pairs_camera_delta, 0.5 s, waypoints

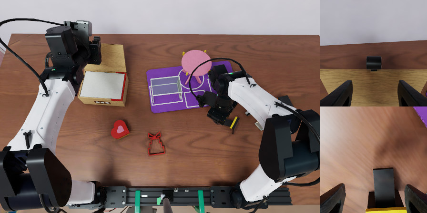R 244 40 767, 18 45 88, 61 -75 26, 59. L -235 -217 658, 6 -62 79, 100 8 -2, 45. Camera 793, 1 -35 -94

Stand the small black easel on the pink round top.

R: position x=+20 y=+3 z=+10 rotation rx=-5.5 ry=+2.7 rz=-6.7 grip=+1 | L: position x=+0 y=-1 z=+0 rotation rx=+0.5 ry=+0.0 rz=-0.7 grip=+1
